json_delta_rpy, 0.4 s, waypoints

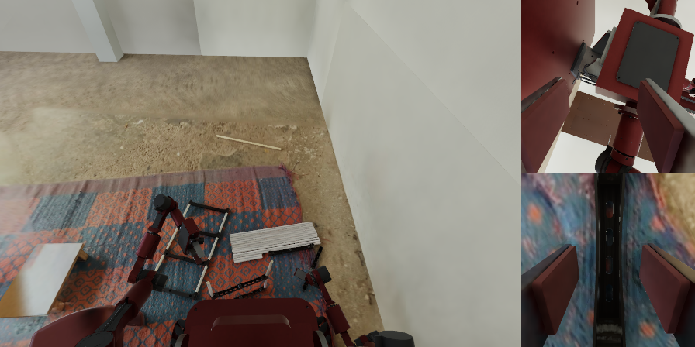R 454 -332 28, 34 -19 -92, -50 -86 0, 41. L 372 210 511, -83 -55 -9, 10 -31 95, 46. Camera -50 1 1460, 68 -4 -73, -3 -100 3

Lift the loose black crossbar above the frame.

{"right": {"position": {"x": 0.5, "y": -0.4, "z": -8.3}, "rotation": {"roll": 0.0, "pitch": 0.0, "yaw": -0.1}}, "left": {"position": {"x": 0.1, "y": 0.0, "z": 0.0}}}
